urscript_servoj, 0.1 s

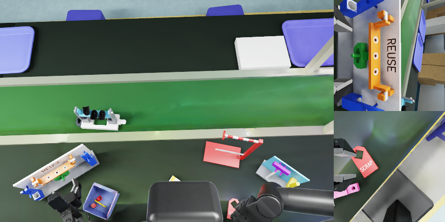R joints 110 -104 -54 -143 84 -43 51, 101 -253 81, 3 3 -100, -68 73 0, 34. L joints 60 73 -24 -115 55 -52 63, 200 476 119, 73 49 -47, 56 -83 0, 84. Camera 76 23 1252, 38 2 -92, 1 -100 -2
servoj([1.9284, -1.8139, -0.9485, -2.4909, 1.4695, -0.7445, 0.8951]) # right
rq_move(175) # right
servoj([1.0420, 1.2781, -0.4175, -2.0075, 0.9665, -0.9144, 1.0931]) # left
rq_move(55) # left

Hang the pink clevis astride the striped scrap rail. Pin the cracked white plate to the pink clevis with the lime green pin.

servoj([1.9777, -2.0396, -0.9485, -2.4429, 1.4109, -0.7572, 0.9922]) # right
rq_move(173) # right
